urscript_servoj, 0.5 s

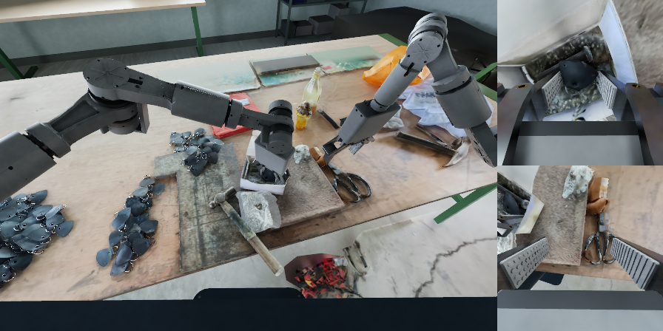R joints -45 64 78 -114 61 122 37, 482 -265 154, 16 7 -98, 38 -93 0, 81. L joints -12 105 3 -62 -88 70 -60, 485 -70 53, 24 -2 -97, -56 -82 -12, 52. Torso joints 51. Base. Head 0 50. Camera 61 0 621, 64 0 -77, -1 -100 0
servoj([-0.7856, 1.1128, 1.3644, -1.9908, 1.0728, 2.1302, 0.6477]) # right
rq_move(0) # right
servoj([-0.2073, 1.8314, 0.0602, -1.0889, -1.5401, 1.2231, -1.0543]) # left
rq_move(91) # left
set_torso([0.051])
set_base([0.000, 0.000, 0.0000])
set_head([0.0002, 0.8735])

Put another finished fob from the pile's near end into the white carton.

servoj([-0.2173, 1.8292, 0.0539, -1.0977, -1.5497, 1.2359, -1.0543]) # left
rq_move(44) # left
set_base([0.000, 0.000, -0.0005])
set_head([-0.0001, 0.8722])
